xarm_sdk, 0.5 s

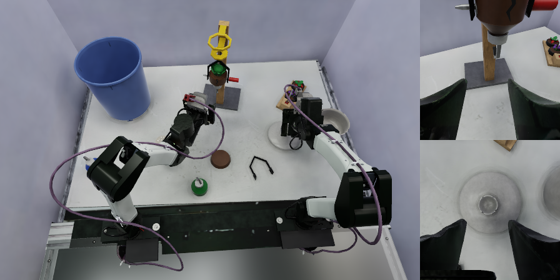R 329 -303 103, 68 -2 -73, -5 -100 -2, 62. L 408 20 193, 91 -42 5, -42 -91 0, 58. Camera -158 35 957, 47 -2 -88, -5 -100 0
right.set_servo_cartesian([328.6, -303.3, 103.2, -178.7, -42.9, -3.6])
right.set_gripper_position(577)
left.set_servo_cartesian([407.7, 20.0, 192.9, 3.6, -87.1, 151.7])
left.set_gripper_position(539)

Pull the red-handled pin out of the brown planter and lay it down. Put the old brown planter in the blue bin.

right.set_servo_cartesian([328.3, -289.1, 128.4, -152.3, -43.8, -34.3])
right.set_gripper_position(501)
left.set_servo_cartesian([413.6, 0.9, 214.2, -10.7, -80.9, 162.5])
left.set_gripper_position(534)
